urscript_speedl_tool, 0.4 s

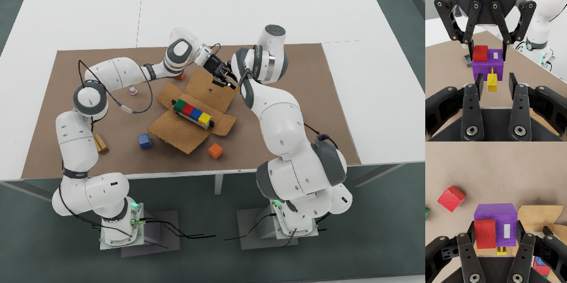R 187 912 687, -4 100 3, -53 1 -85, 58. L 110 899 717, 77 39 -50, -53 -2 -85, 40. Camera 1111, 1 90 43, 100 -1 0

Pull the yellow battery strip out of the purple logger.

speedl(in_tool([-0.002, 0.001, 0.000, 0.00, -0.01, 0.00]), a=5) # right
rq_move(203) # right
speedl(in_tool([-0.017, 0.000, 0.034, 0.02, 0.02, 0.00]), a=5) # left
rq_move(139) # left
